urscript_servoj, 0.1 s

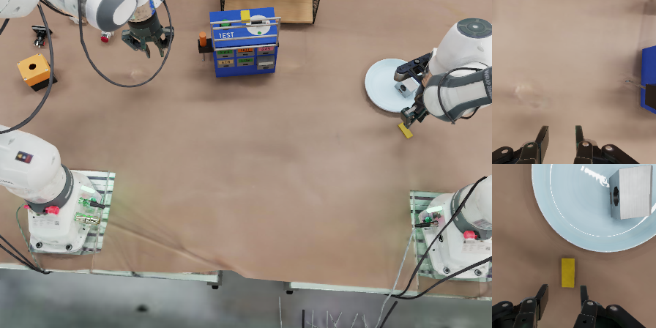R joints 30 -15 -11 -172 -6 151 -5, 259 -424 65, -9 -5 -99, 52 -85 0, 37. L joints -13 -5 -16 -147 -4 143 -34, 390 309 142, 0 0 -100, 15 -99 0, 29. Camera -250 19 1061, 34 2 -94, 6 -100 0
servoj([0.5167, -0.2570, -0.1843, -2.9962, -0.1123, 2.6405, -0.0897]) # right
rq_move(141) # right
servoj([-0.2299, -0.0824, -0.2720, -2.5615, -0.0636, 2.4996, -0.5974]) # left
rq_move(165) # left

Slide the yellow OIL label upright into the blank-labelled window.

servoj([0.5208, -0.2196, -0.1847, -2.9863, -0.1066, 2.6625, -0.0919]) # right
rq_move(139) # right
rq_move(164) # left
